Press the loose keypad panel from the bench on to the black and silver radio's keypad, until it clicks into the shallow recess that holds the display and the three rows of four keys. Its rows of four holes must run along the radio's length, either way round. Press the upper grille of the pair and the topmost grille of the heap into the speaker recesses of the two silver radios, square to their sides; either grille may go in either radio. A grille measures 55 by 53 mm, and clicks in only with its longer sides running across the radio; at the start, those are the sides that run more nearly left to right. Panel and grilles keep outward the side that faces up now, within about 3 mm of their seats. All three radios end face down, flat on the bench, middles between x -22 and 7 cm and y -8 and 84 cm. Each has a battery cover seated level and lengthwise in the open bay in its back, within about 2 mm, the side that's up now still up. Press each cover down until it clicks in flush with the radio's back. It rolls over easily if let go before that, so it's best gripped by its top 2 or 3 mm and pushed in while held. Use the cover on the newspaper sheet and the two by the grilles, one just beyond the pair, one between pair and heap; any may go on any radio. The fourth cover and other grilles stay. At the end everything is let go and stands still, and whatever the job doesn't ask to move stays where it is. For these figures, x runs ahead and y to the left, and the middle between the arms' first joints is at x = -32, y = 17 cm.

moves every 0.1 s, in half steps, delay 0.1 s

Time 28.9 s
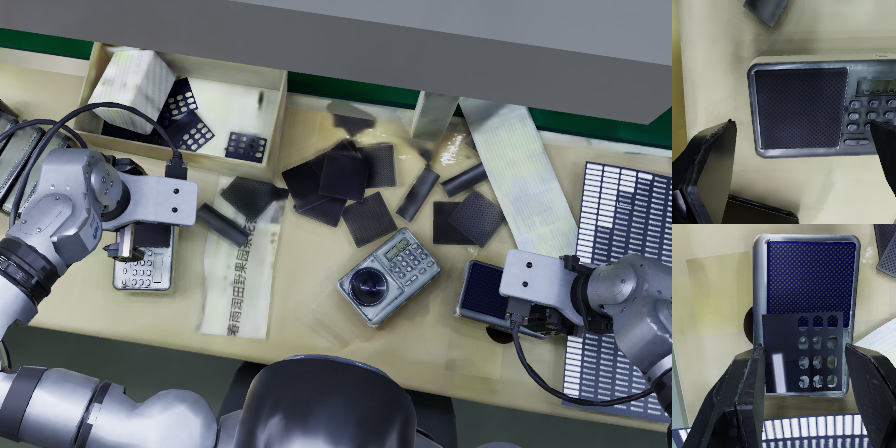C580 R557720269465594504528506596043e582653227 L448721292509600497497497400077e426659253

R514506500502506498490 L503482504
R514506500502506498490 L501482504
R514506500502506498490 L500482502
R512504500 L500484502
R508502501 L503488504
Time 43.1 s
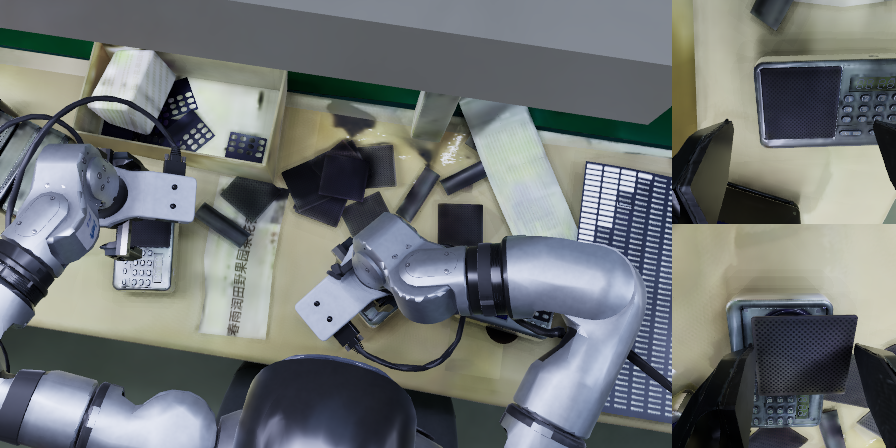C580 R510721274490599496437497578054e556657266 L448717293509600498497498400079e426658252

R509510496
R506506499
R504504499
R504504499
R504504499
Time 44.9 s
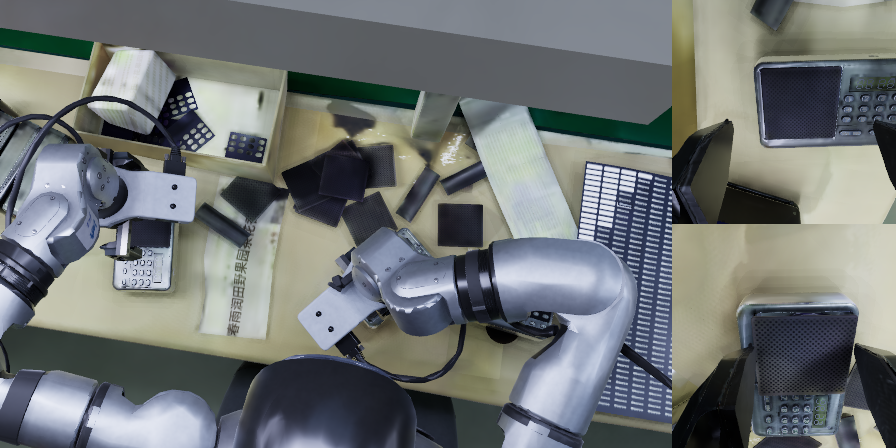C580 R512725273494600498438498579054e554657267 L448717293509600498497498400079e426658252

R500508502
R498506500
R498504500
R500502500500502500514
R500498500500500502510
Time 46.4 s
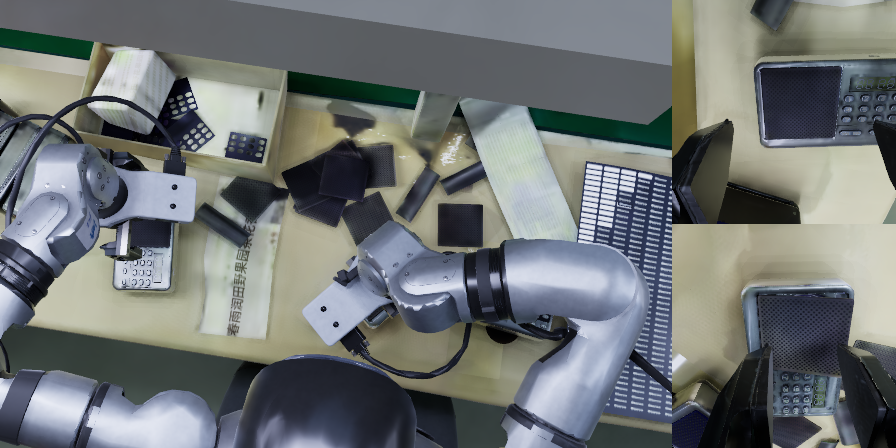C580 R513721273494600498439498579035e556655266 L448717293509600498497498400079e426658252

hold
R498508500
R500518500
R500520500
R503518504
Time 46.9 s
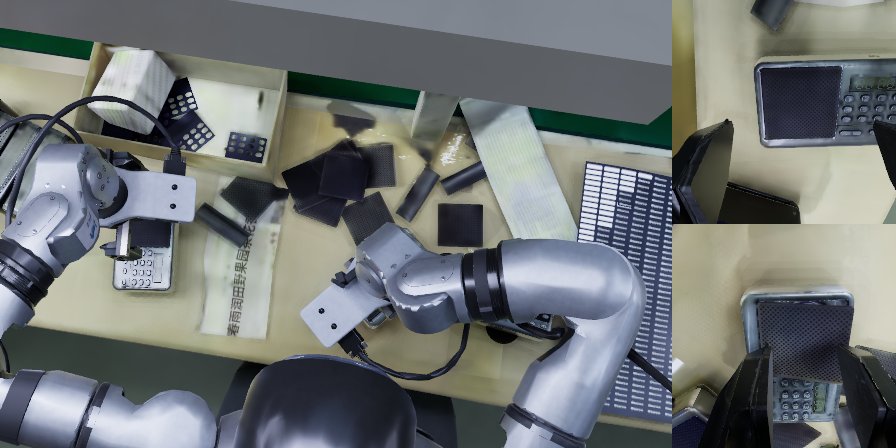C580 R513722273494600498439498579035e555655266 L448717293509600498497498400079e426658252

R501516504
R502514502
R502512502
R502512502
R502512502
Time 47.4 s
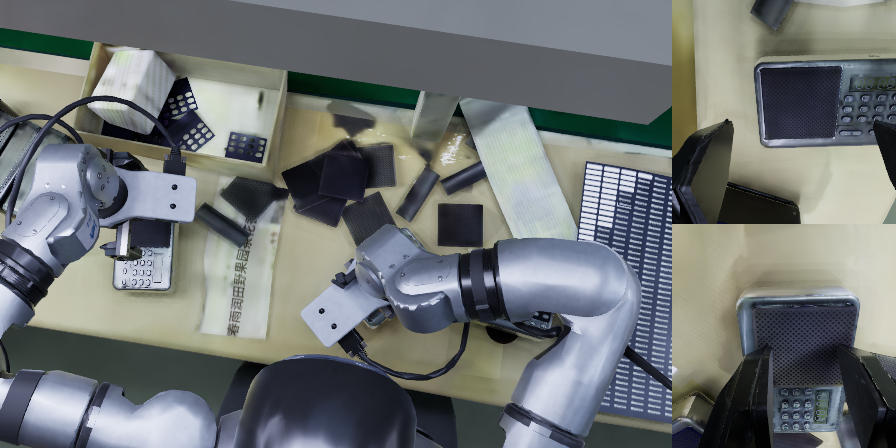C580 R513725273494600498439498579035e555657267 L448717293509600498497498400079e426658252

R502510502
R502504502
R500492502
R502480500
R500466500500498500540
R499458496498498500540
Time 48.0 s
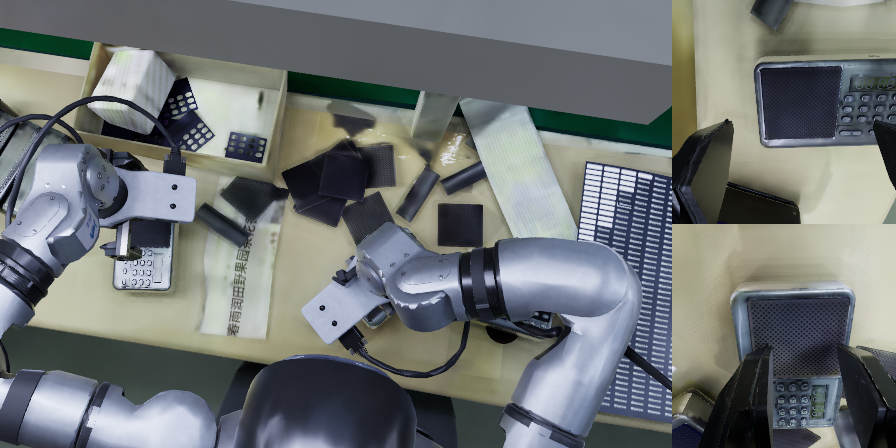C580 R513723274494600499439497579041e555656266 L448717293509600498497498400079e426658252

R499472496498498500532
R499488496498500500512
R499498496
hold
hold
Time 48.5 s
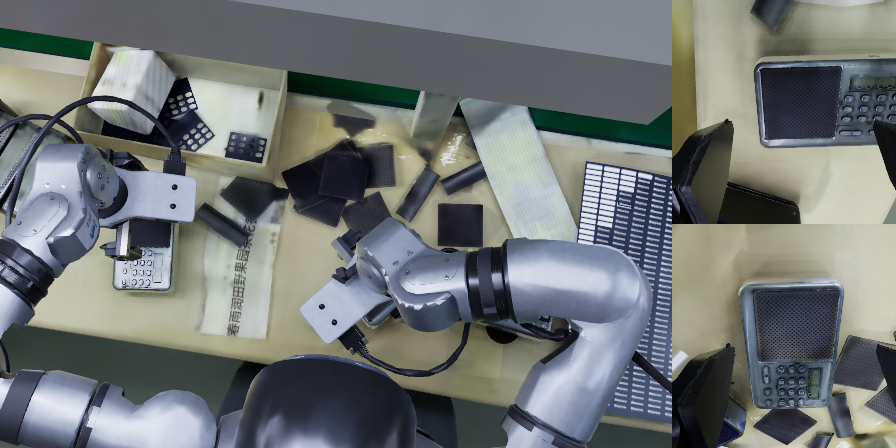C580 R513719274494600499439497579078e556653266 L448717293509600498497498400079e426658252

hold
R511502506502500498500 L506498499499502494500
R522504512504502497500 L511498496496504491500
R529506517505502495500 L517496495496506487500
R521504513 L511496496496502489500
R521506513 L513498496498504488500
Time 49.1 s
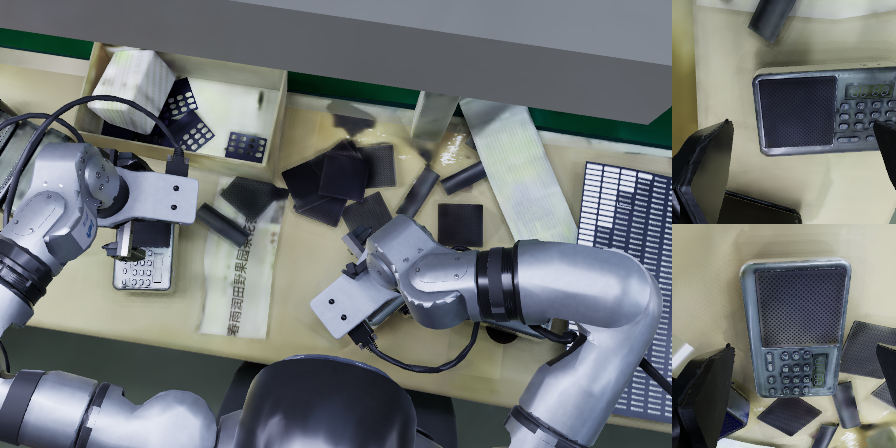C580 R516719276495600500440497580078e558653264 L450717292514599496494497400079e426658252

R525504516503500495500 L513498496498504486500
R532506521505502495500 L517498495495504485500
R523506514505502495500 L511498496496502489500
R514516510 L515498495496502487500
R505526503 L523500492495504481500
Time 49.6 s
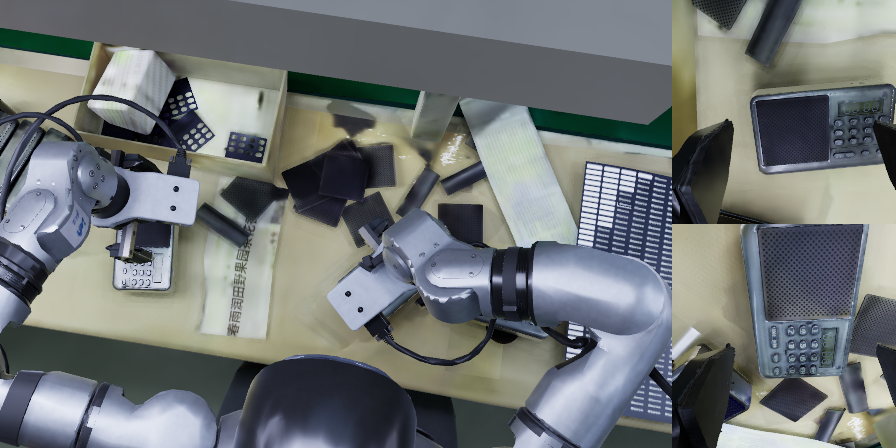C580 R521720278498600502440497580078e560652263 L453716291522597494491496401079e426658252

R503524504 L519500495495504485500
R503524504 L521500494497504482500
R503526506 L525500492494506479500
R503532504 L529502491493506475500
R503534506 L531502492493506475500
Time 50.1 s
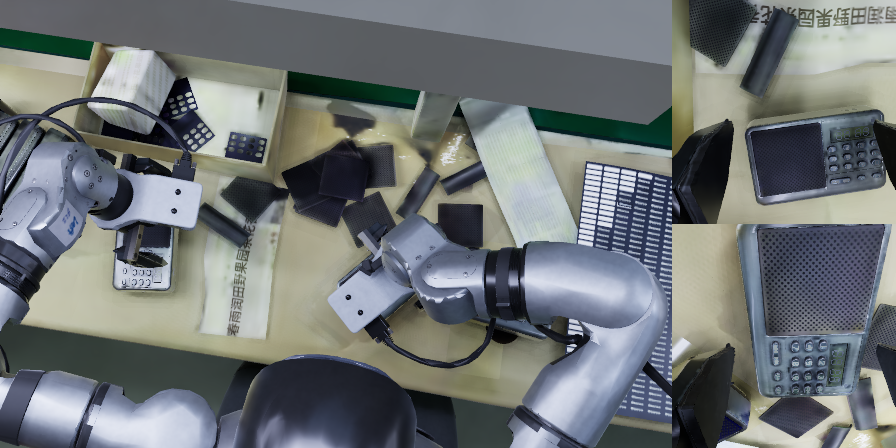C580 R521725278498600502440497580078e560655264 L458716290535593489486494401079e426658252

R503524504 L521502494497504482500
R503518504 L521500494497504482500
R503516504 L523500494496504478500
R502514502 L527502491493504475500
R503508504 L531502492493504473500
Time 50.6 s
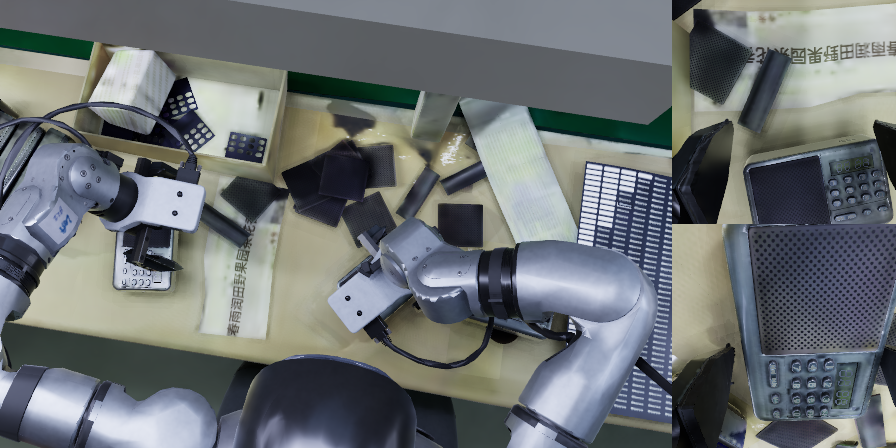C580 R521730278498600502440497580078e559658265 L463716288547587484481493402079e426660253

R502504502500500500479 L531500492495504472500
R502504502500500500479 L530500495495504472500
R502496500500500500488 L529498493495504474500
R504488499500500500488 L530498495495504474500
R502476500500500500488 L525498493496504476500
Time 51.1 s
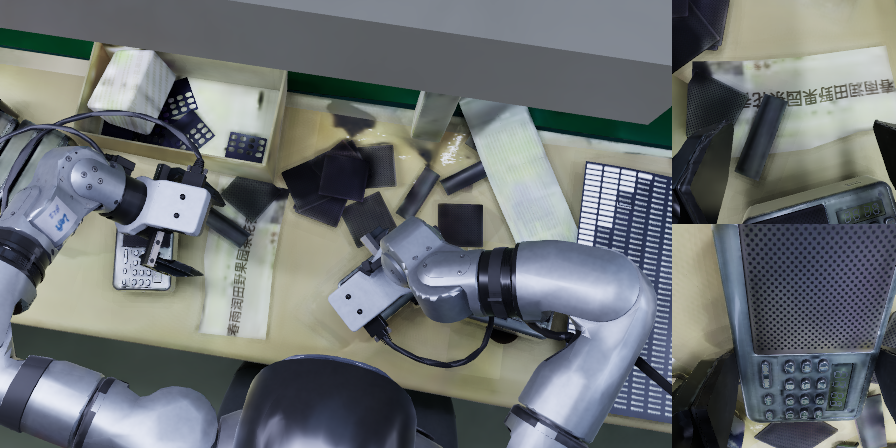C580 R521730278498600503441497580070e559658265 L469717286562576478475493403079e427662256

R498468500 L524498496496504478500
R496466499 L518496497497502480500
R496466499500504512490 L520496497496502478500
R495466497500508524490 L521496494496502476500
R493474497498506525490 L517496495497502482500
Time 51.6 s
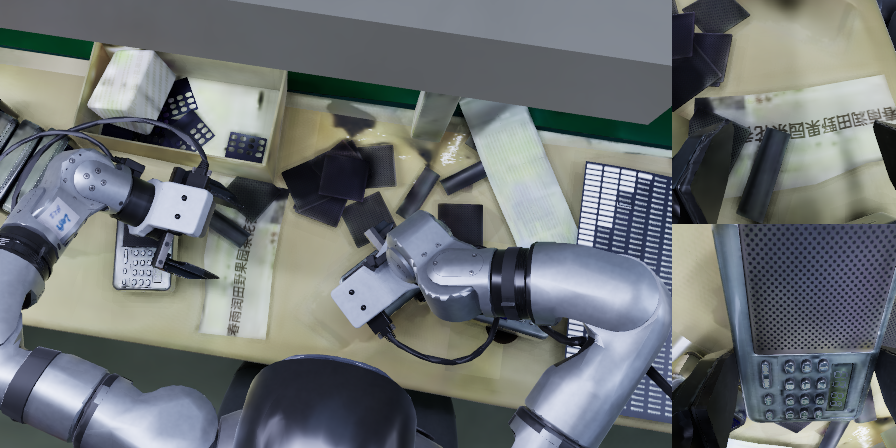C580 R522723279495600504443494582070e562655263 L474717285572565475471495404079e428665258

R485480495499506531490 L517496495497502482500
R483482495500510536490 L521496494496504478500
R485480497500516545490 L525494493495504474500
R477480494500512547490 L524490496495502474500e503530504
R475478496502514546490 L523490494495504474500e502530502
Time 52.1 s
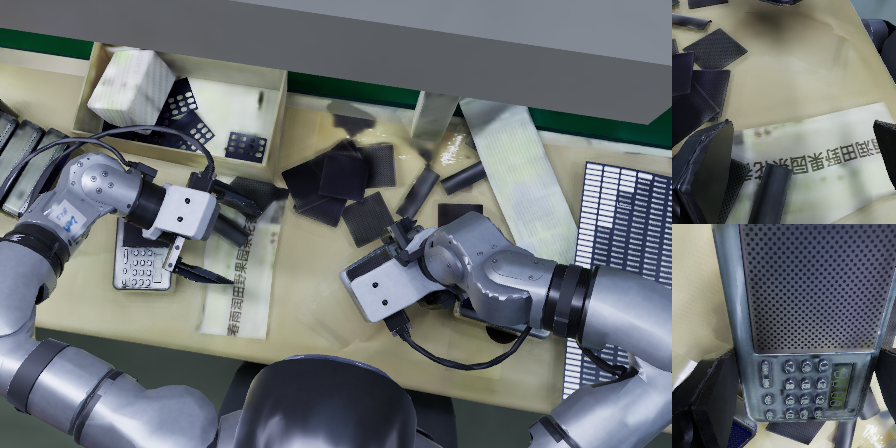C580 R521720279471596505455482588070e572656254 L479716283580553470467496406079e429669260

R473478495502512546490 L528484499499504472500
R475476494502514546490 L529478503503504471500
R475476494502514548490 L524482498499502472500
R475474498502514548490 L524480496497504472500
R475474496502514548490 L524480496497504472500
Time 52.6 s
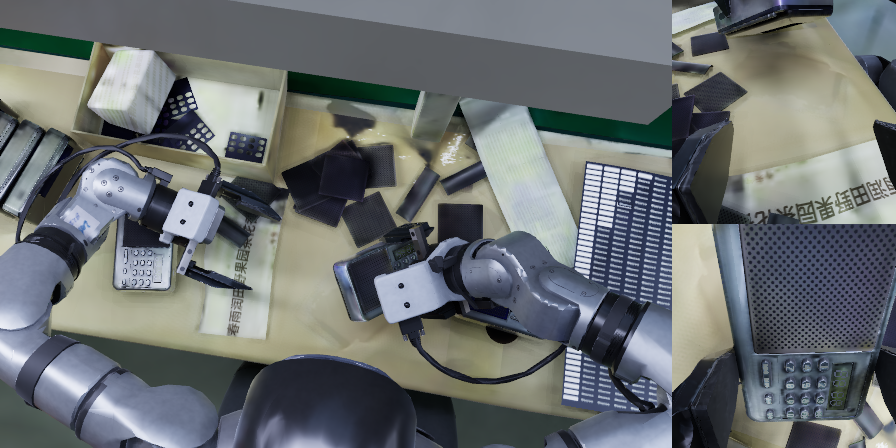C580 R517716277443581511475470592070e579659245 L485714281587535466463500407079e430675261

R475472498502516548490 L524478496499502474500
R480474500502516546490 L523478494499502474500
R477472498502516548490 L525476493499504474500
R480472500502516548490 L525474493497504472500
R482472499502516546490 L523472494497504474500
